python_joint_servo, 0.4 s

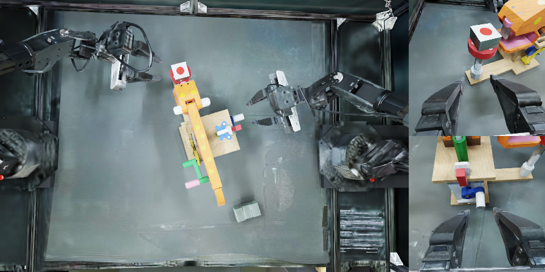R joints -48 -10 55 -104 -48 61, 110 -156 109, -23 75 -62, 96 28 -2, 36. L joints 53 10 38 -92 49 123, 221 91 106, -12 -88 -46, -99 7 13, 40. Camera 10 10 846, 5 -6 -100, 1 -100 6
right.servo_j([-0.833, -0.168, 0.958, -1.811, -0.830, 1.056])
right.gripper.move(0.036)
left.servo_j([0.917, 0.173, 0.659, -1.613, 0.859, 2.142])
left.gripper.move(0.040)

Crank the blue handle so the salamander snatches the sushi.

left.servo_j([0.875, 0.241, 0.680, -1.749, 0.859, 2.382])
